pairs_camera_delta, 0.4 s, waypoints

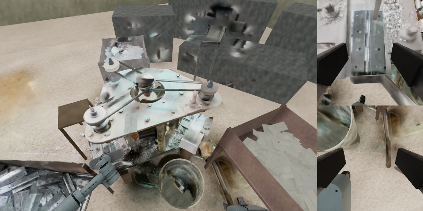R 401 537 805, -1 37 93, 100 -2 2, 88. L -273 290 875, -17 22 96, 91 -33 24, 73. Base. Camera 1512, 0 -66 -75

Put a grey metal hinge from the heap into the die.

R: position x=+0 y=+0 z=+0 | L: position x=+0 y=-12 z=-43 rotation rx=+0.2 ry=+0.0 rz=-0.1 grip=-1 | base forward=+0 left=+0 turn_left=+0.0
